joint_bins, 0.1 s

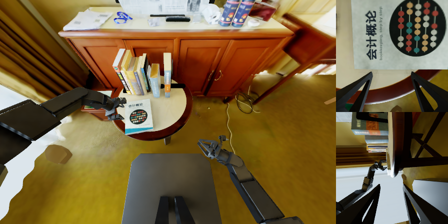R joints 29 20 5 -91 -100 23 46, 328 -155 32, 58 80 -14, -9 -11 -99, 50. L joints 39 -51 -58 70 29 -57 -29, 520 320 30, 9 -34 -93, -98 -21 -2, 88. Torso joints 175. Base. Camera 218 28 565, 49 -1 -87, 0 -100 1

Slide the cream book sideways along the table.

127 128 128 128 127 128 128 128 128 130 127 128 129 128 124 230 128 128 128 128
